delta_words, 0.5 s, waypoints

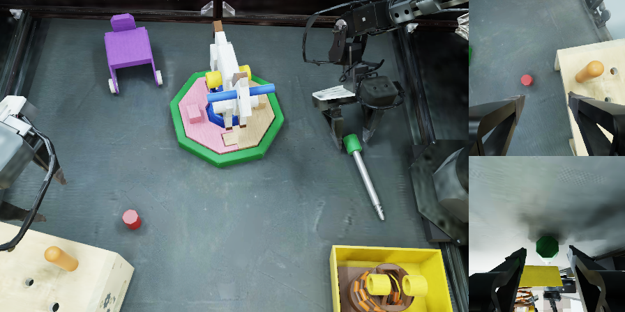R 264 677 367, 17 74 -65, 97 -1 25, 50. L -213 481 170, 48 85 -19, -41 3 -91, 42. Camera 699, 4 90 44, 100 -5 0

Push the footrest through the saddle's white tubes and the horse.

R right 2 down 1 near 4 tipaway 0 open 1 L left 3 down 20 away 69 tipaway 1 ccw 10 tipleft 2 open 1
